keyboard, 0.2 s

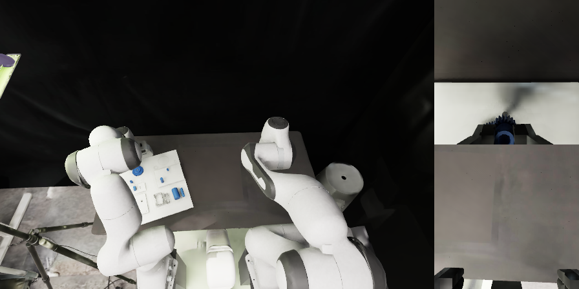R 213 897 522, 1 100 1, 100 -1 8, 78. L -449 1160 682, 0 100 -1, 94 0 34, 14. Camera 1208, 1 82 57, 100 -1 0

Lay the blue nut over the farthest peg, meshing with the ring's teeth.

L> x5
